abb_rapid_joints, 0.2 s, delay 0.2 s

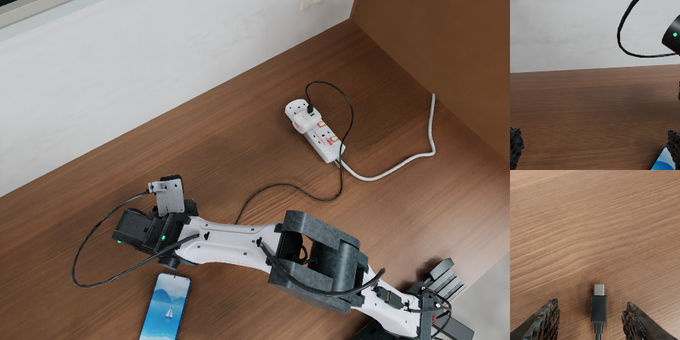R joints 39 134 100 -31 38 54, 470 8 43, 64 -28 -72, -39 -92 1, 39. L joints -1 -1 0 -5 1 4, 240 240 174, 100 -4 -7, -4 -100 -5, 89. Camera 159 9 764, 36 -25 -90, -56 -83 1
T_ROB_R: MoveAbsJ [39.2,134.4,99.9,-31.4,38.2,53.6], vmax, fine, tool0;
T_ROB_R: g_MoveTo 39.2;
T_ROB_L: MoveAbsJ [-1.4,-0.7,0.0,-4.7,1.5,3.8], vmax, fine, tool0;
T_ROB_L: g_MoveTo 89.2;

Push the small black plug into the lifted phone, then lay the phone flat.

T_ROB_R: MoveAbsJ [39.3,133.3,95.0,-27.6,38.4,53.6], vmax, fine, tool0;
T_ROB_R: g_MoveTo 37.8;
